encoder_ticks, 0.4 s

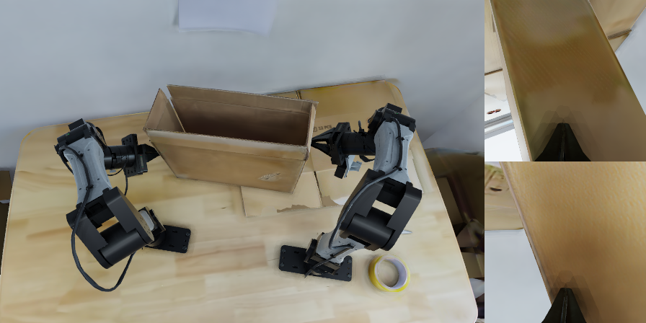R joints -16 96 70 -74 -57 100, 292 -168 172, 14 83 -54, -88 35 32, 0. L joints 41 70 47 -77 52 -55, 200 232 158, 45 -66 -61, 90 32 31, 0. Camera -99 -40 970, 36 6 -93, 16 -99 0
1862,3135,2842,1202,1403,3186,0,2520,2847,2586,1175,2639,1423,0

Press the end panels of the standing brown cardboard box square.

1872,3123,2824,1210,1401,3194,0,2511,2854,2566,1179,2645,1414,0
